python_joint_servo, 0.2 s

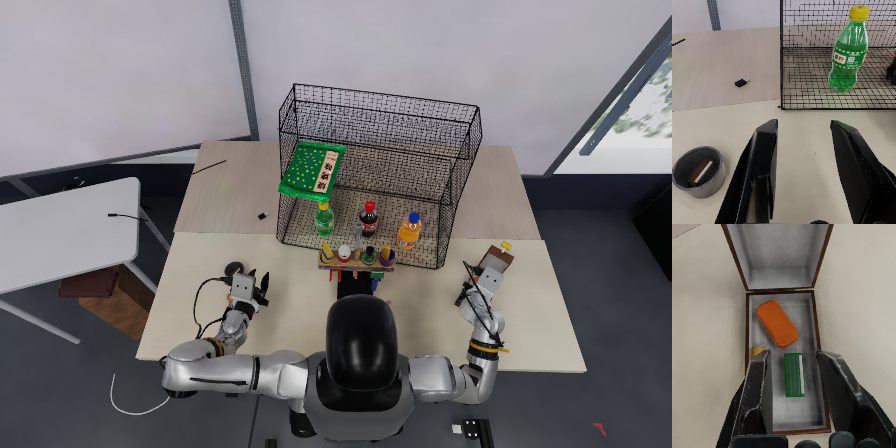R joints -6 -41 -32 -18 90 67 -65, 263 -354 67, 56 -44 -71, -62 -79 0, 27. L joints -37 117 -89 -36 -82 -47 10, 270 240 160, 95 -20 -24, -21 -98 -1, 30. Camera -150 38 1027, 55 1 -83, 0 -100 -1
right.servo_j([-0.103, -0.708, -0.562, -0.321, 1.569, 1.161, -1.136])
right.gripper.move(0.027)
left.servo_j([-0.639, 2.041, -1.557, -0.634, -1.433, -0.815, 0.170])
left.gripper.move(0.030)

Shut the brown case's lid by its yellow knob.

right.servo_j([-0.195, -0.794, -0.614, -0.317, 1.710, 1.185, -1.201])
right.gripper.move(0.028)
left.gripper.move(0.031)
